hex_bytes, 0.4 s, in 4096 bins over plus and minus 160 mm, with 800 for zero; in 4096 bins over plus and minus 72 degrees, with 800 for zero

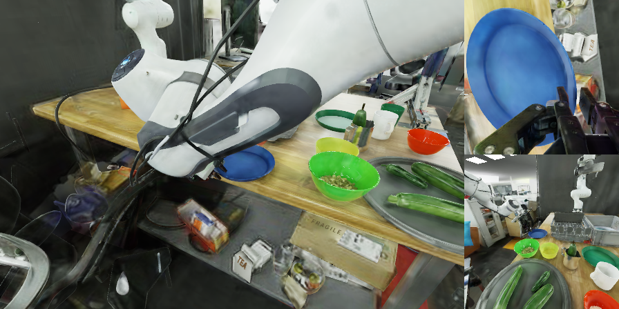R -27 379 511, 38 85 37, -58 53 -62, 20. Camera 407, 1 54 84, 100 -2 0

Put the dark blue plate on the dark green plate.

808805805800800800FFF
